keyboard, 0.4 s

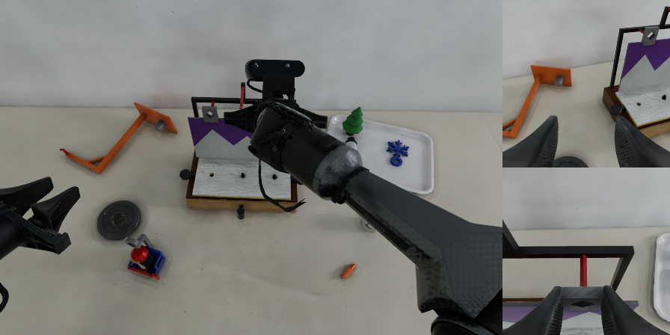R 42 412 413, 3 63 77, 100 0 -5, 28. L -286 393 237, 34 34 88, 93 0 -36, 42. Camera 628, 0 81 58, 100 0 0

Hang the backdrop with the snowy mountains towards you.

R> d1 f2 w9 x28
